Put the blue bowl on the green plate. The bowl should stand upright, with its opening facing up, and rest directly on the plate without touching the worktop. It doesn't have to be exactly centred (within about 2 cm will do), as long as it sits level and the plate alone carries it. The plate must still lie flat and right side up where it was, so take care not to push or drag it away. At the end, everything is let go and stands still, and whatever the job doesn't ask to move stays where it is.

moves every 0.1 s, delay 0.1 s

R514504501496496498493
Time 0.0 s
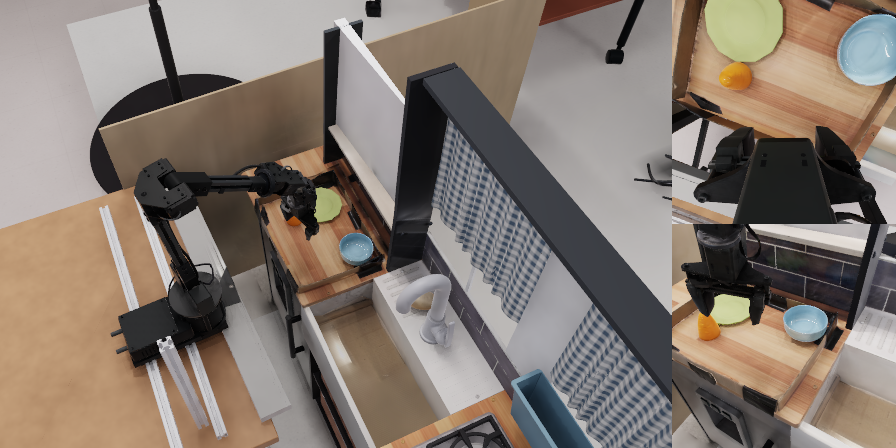C553 R477771451499599514430489570056

R529508503493491496493
R535511504491490496486
R533513503492491497490
R529511503493492497495
R522509502495495498500
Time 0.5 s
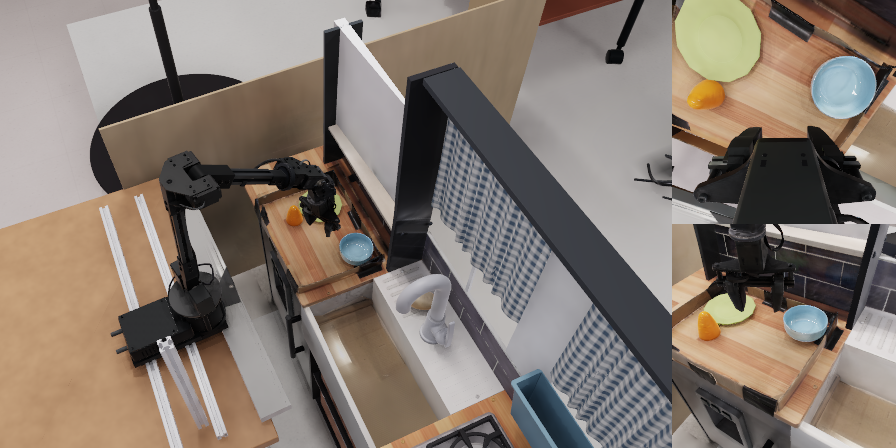C553 R489774453505600504421502562041

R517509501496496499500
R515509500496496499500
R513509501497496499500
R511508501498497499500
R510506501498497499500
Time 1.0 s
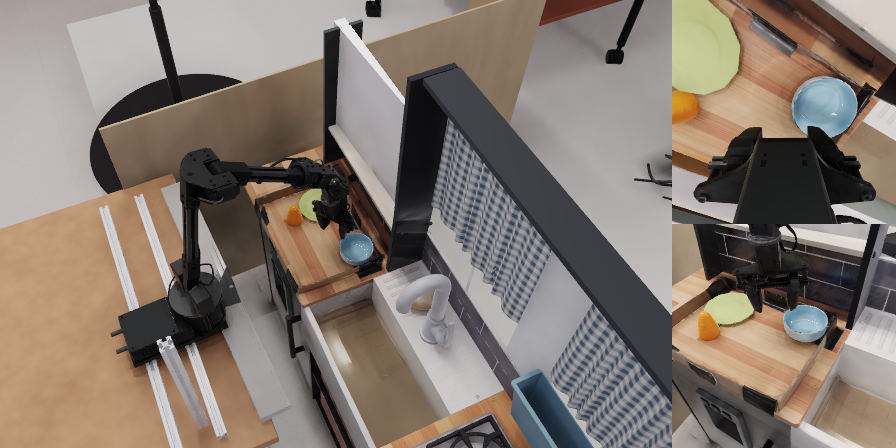C553 R495778453507600498418507557041

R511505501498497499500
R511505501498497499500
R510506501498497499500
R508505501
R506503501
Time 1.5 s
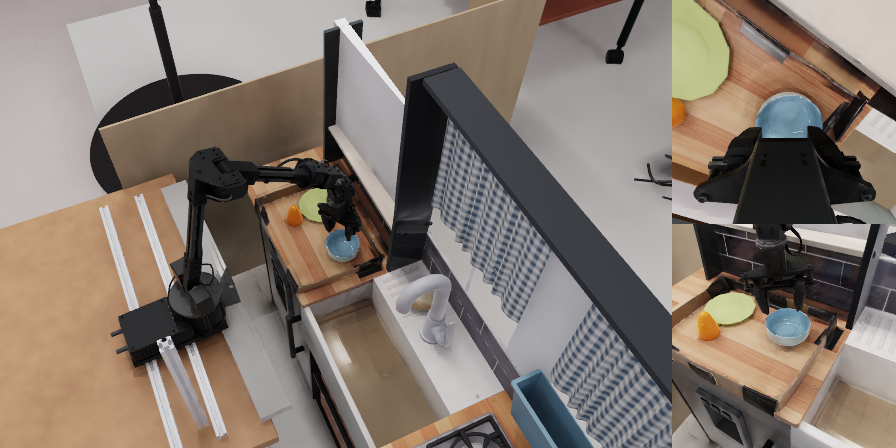C553 R498780453508600495416509554041

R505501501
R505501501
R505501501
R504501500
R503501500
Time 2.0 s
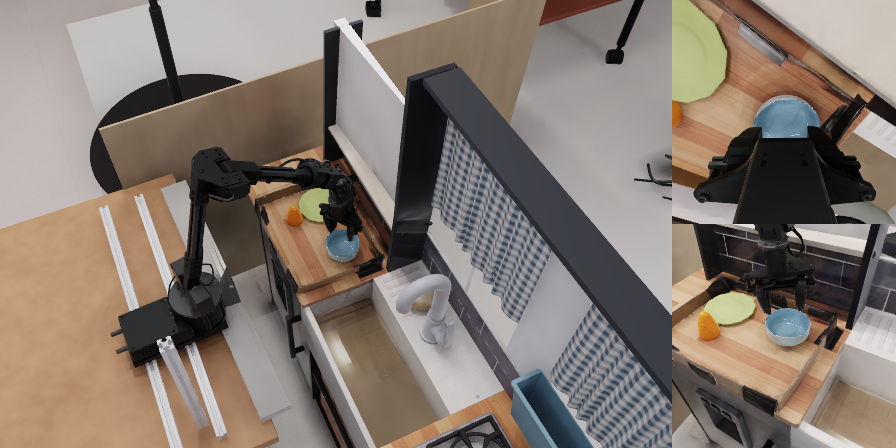C553 R499780453508600495416510553041

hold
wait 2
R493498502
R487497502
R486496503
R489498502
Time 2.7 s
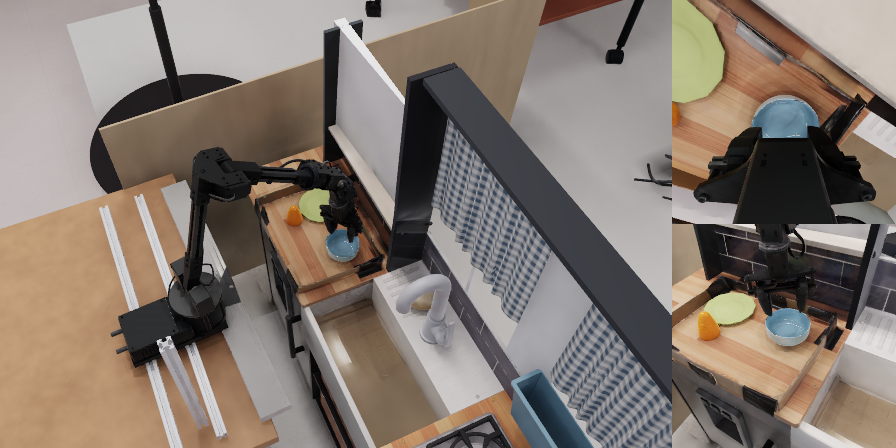C553 R498781453508600494416509554041

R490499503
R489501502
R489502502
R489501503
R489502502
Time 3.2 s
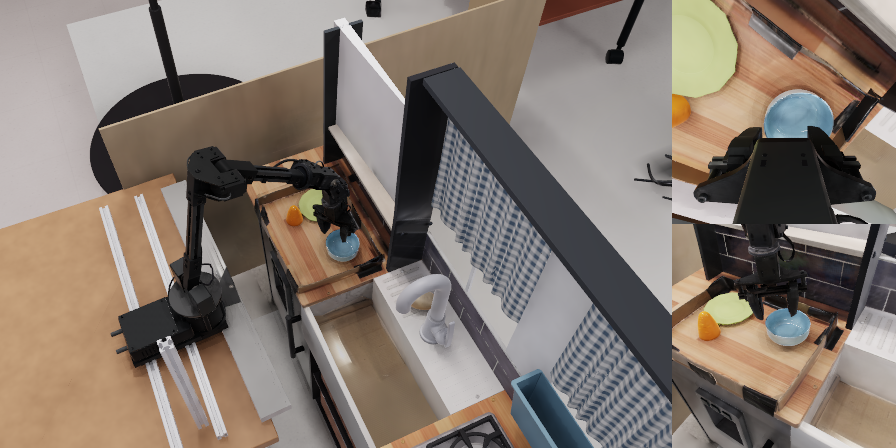C553 R495782453508600494416509554041

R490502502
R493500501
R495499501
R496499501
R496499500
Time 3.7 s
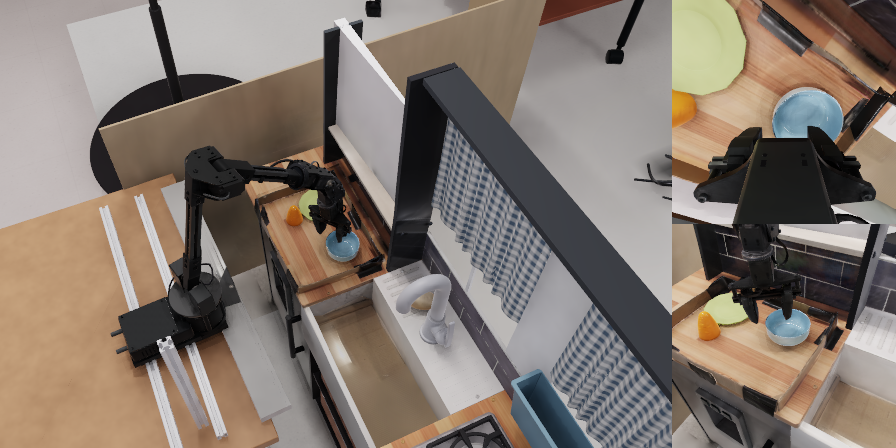C553 R493782454508600494416510553041

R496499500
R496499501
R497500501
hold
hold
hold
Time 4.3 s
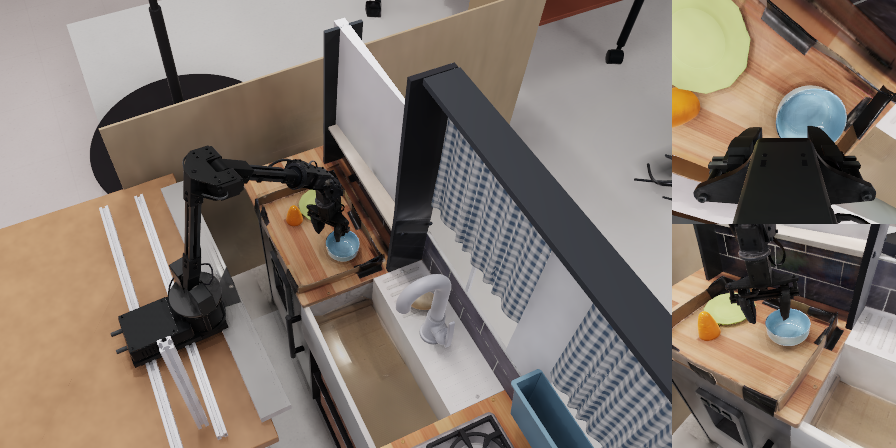C553 R492782454508600494416509553041

hold
R500506500
R500512500
R500517499
R499520498
R498519498499500501489
R498515498499500502489
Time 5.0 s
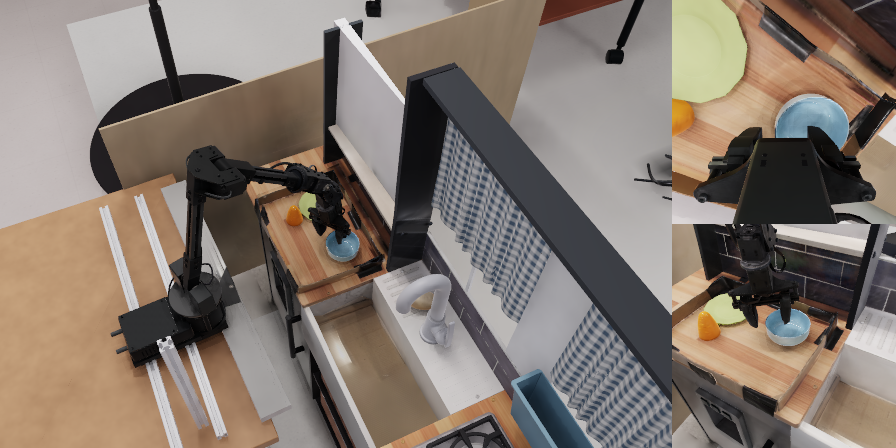C553 R493786455511599497416511554039

R498509498499500502464
R498506499499500501469
R499503499499500501483
R499503499
R499503499
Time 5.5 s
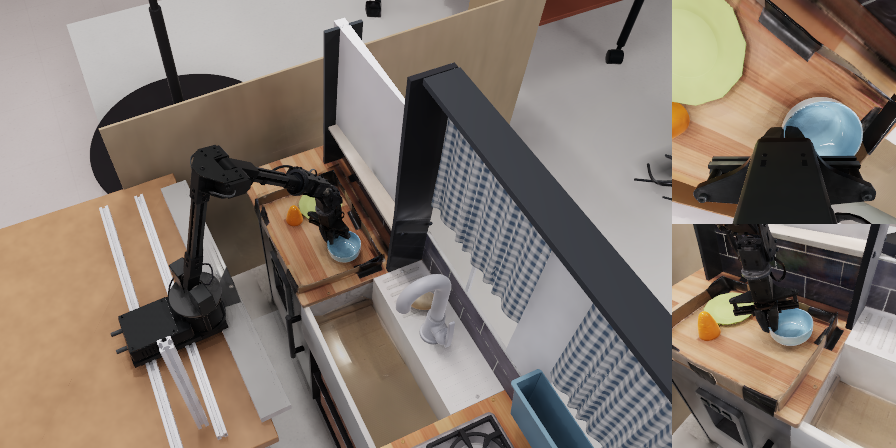C553 R493788455510599496416511554004

R499503499
R499493499
R499483499
R498471503
R498463508
R501472509502499498497
R502486506502499498497
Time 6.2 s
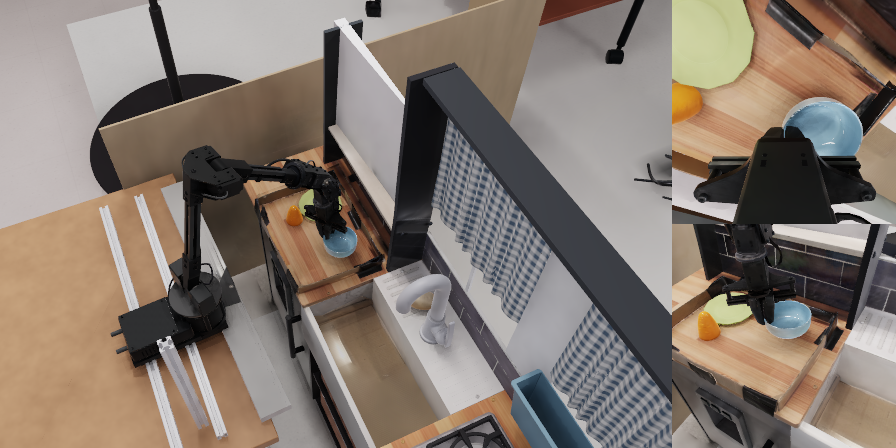C553 R491781454507599493416510553004

R500495502
R501495501
R501495502
R501495502
R501496501
R501498500
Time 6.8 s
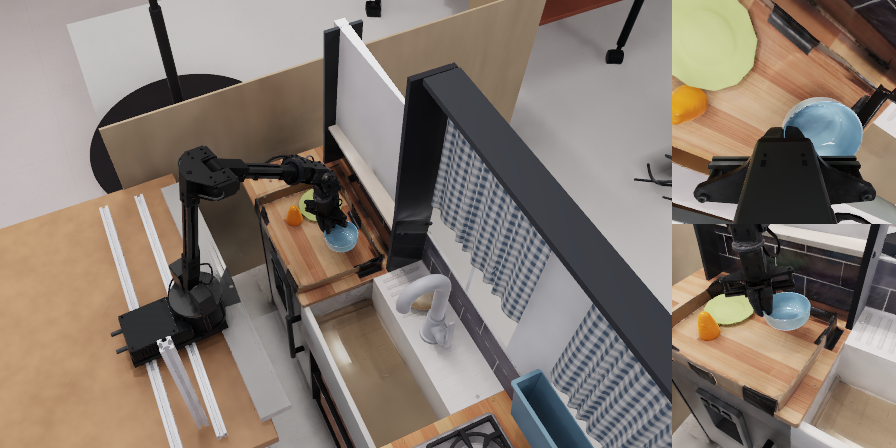C553 R491779455508599493416510553004

hold
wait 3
R493499513500497500497
R487497527500493500497
R482498535500490500497
R481501536500490500497
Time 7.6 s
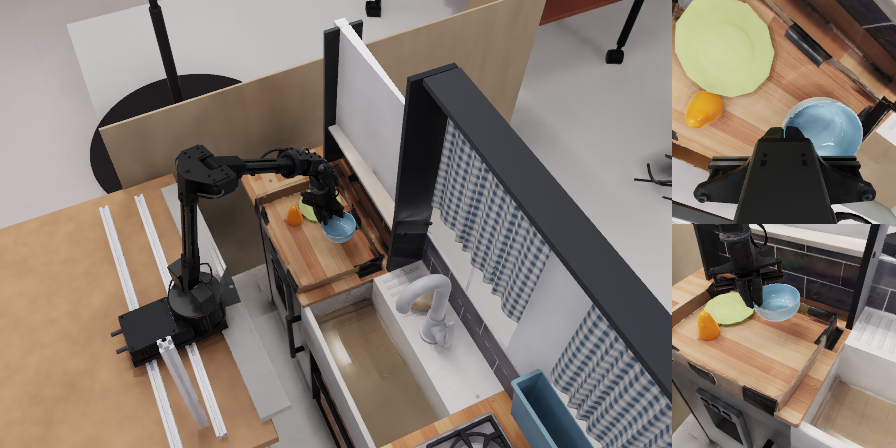C553 R489777461510599495413511548004

R482502533500491500497
R482508532499491501498
R482514531499491501497
R483515527499492501498
R488512518499494501497
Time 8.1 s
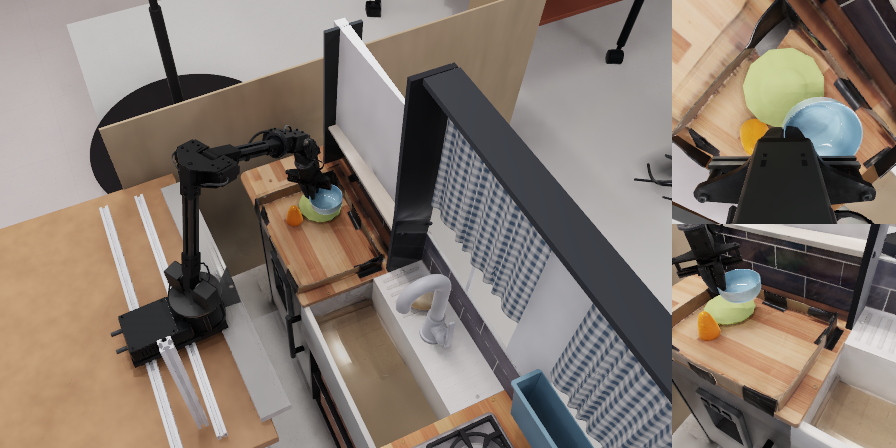C553 R481777477511599498407512534004

R493515511499496501497
R496518507499496501497
R496519506500496501498
R497516505500497500497
R497514504500497500497
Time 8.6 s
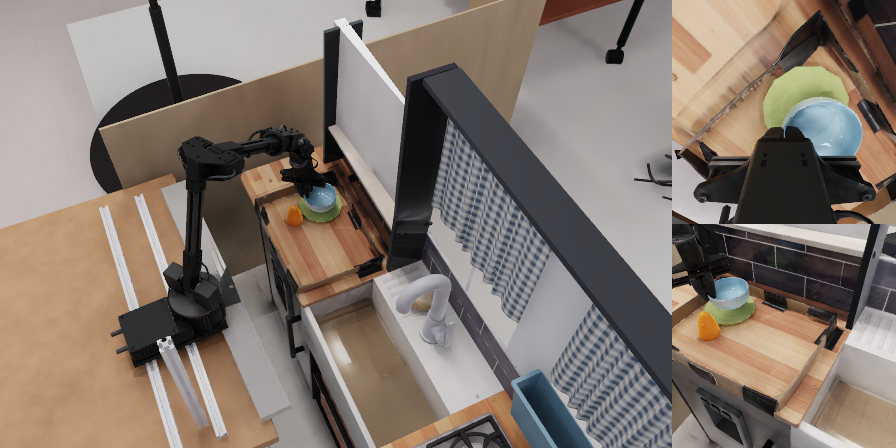C553 R479783482511599497405511529004

R498510502
R499509501
R500511500
R499513500
R498514499
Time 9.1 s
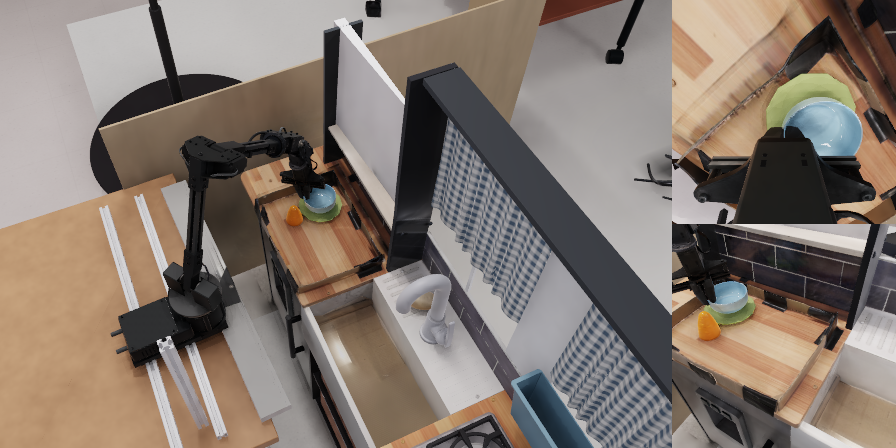C553 R478786483511599498404511527004

R499511499
R499507499
R498506499
R499506500
R499506500
R499506499
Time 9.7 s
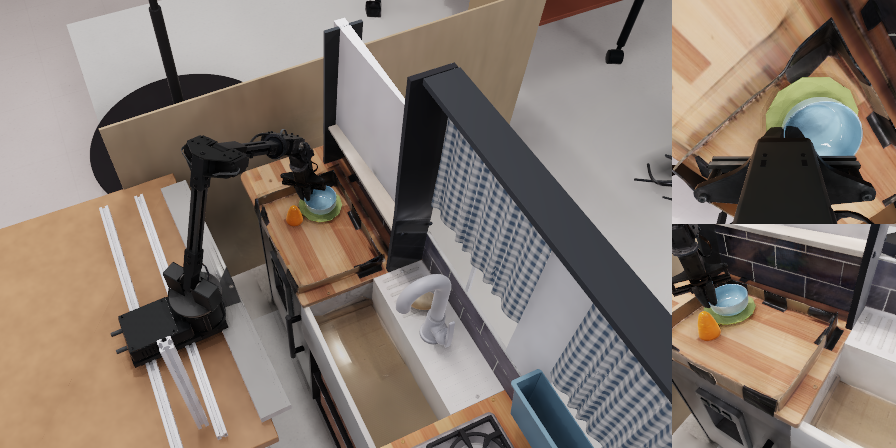C553 R479787483511599498404511527004

R499504499
R499502499
R499502499
R499502499
hold
R499501499500500500523
R499501499500500500523
R500500500499500500517
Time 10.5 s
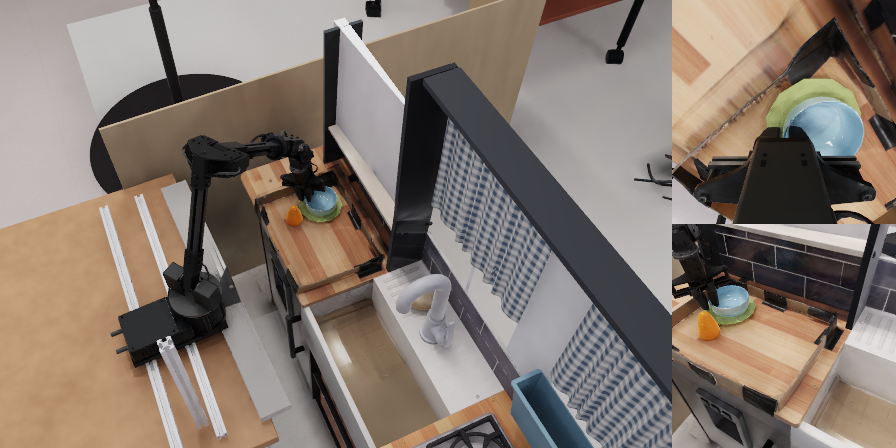C553 R478788483511599499404511527016

hold
R501499501
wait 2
R500486501500500500508
R501473500500500500508
R499460497501500500527
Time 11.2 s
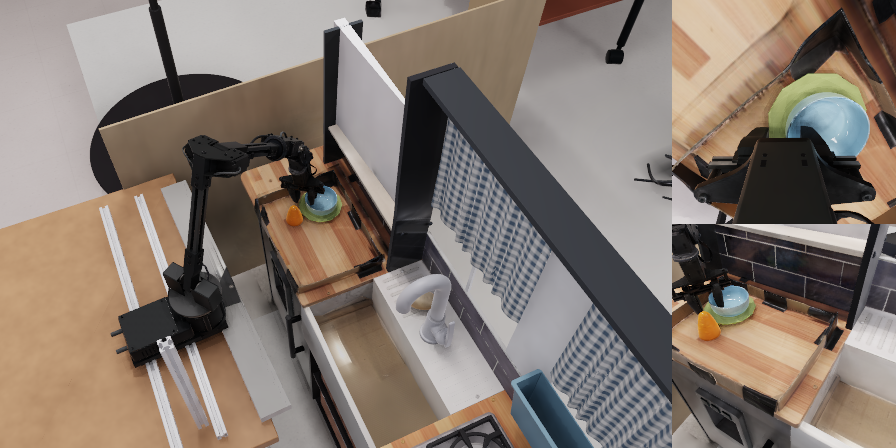C553 R478788482509599495404510526031

R499452496502500499524
R496454490503500499513
R493459486
R495475490
R498491495
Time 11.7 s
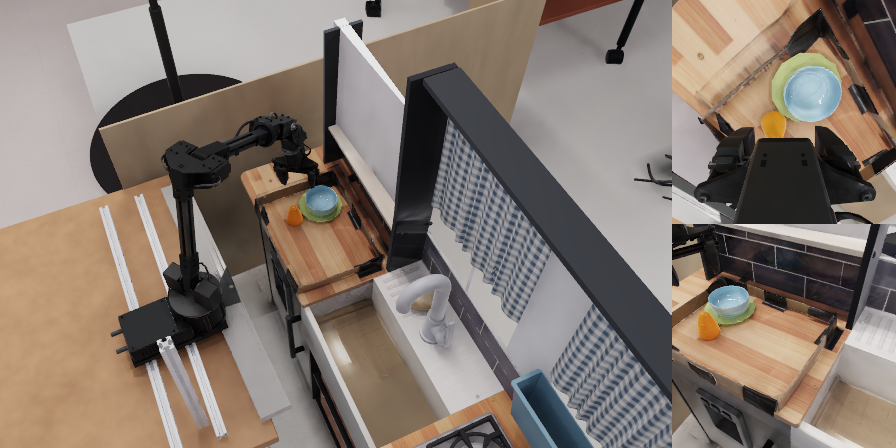C553 R475769479511599498404511525055

R499498497
R499498498
R499499498
R499498497
R499498498
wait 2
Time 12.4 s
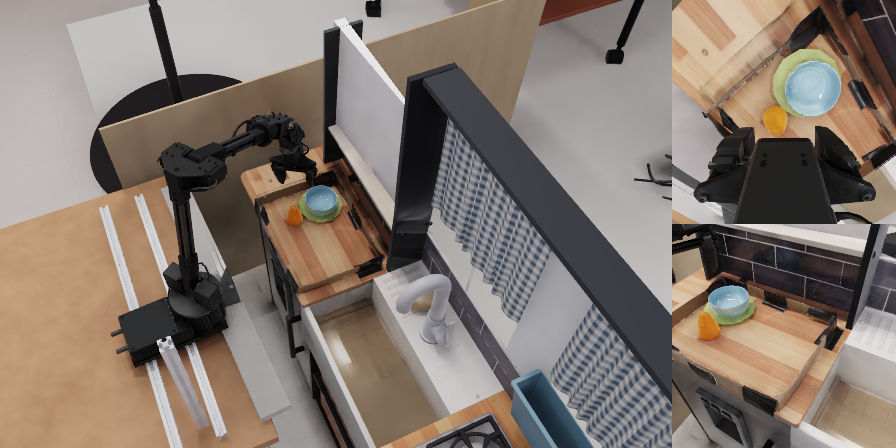C553 R475768478511599498404511525055

hold
hold
hold
hold
hold
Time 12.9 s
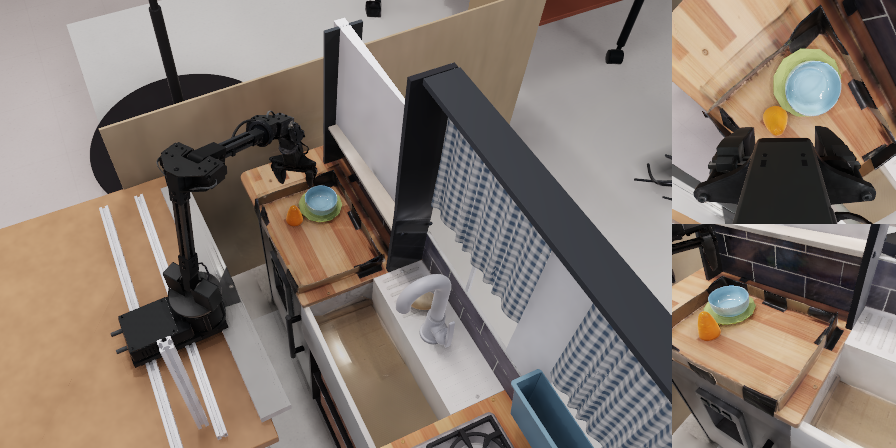C553 R474768478511599498404511525055

hold
hold
hold
hold
hold
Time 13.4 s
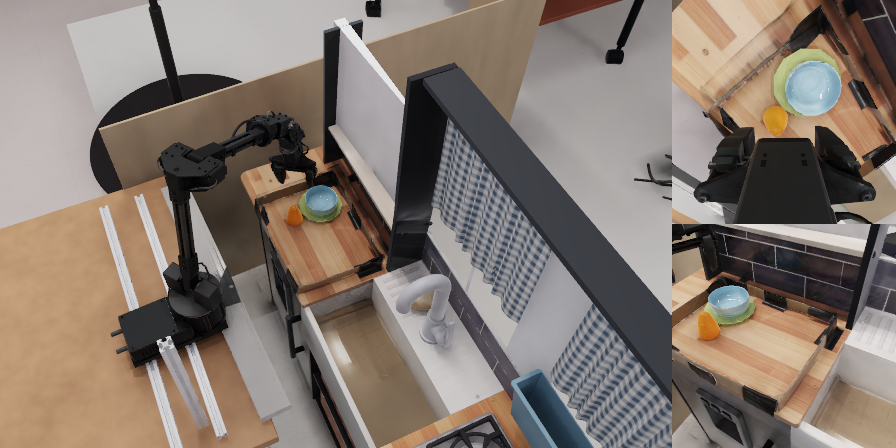C553 R474768478511599498404511525055

hold
hold
hold
hold
hold
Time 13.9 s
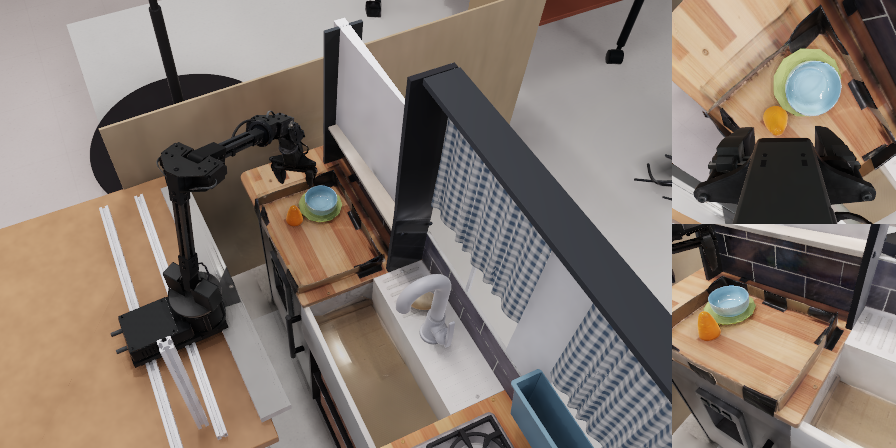C553 R474768478511599498404511525055

done
